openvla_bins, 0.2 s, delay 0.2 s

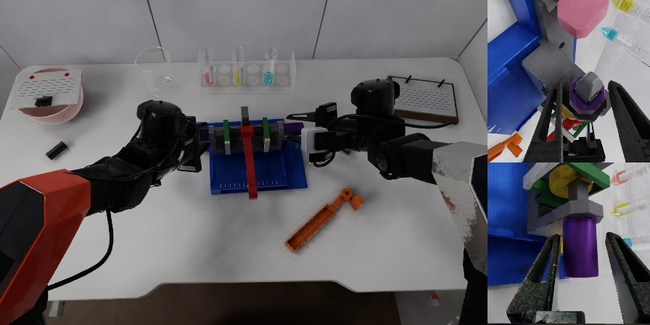R 101 -72 703, -78 -16 61, -5 -95 -31, 35. L -79 -57 698, 40 -35 85, -7 -93 -35, 35. Camera 696, 0 -46 -89

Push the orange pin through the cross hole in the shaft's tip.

138 130 120 127 126 129 94 122 132 118 130 124 135 75
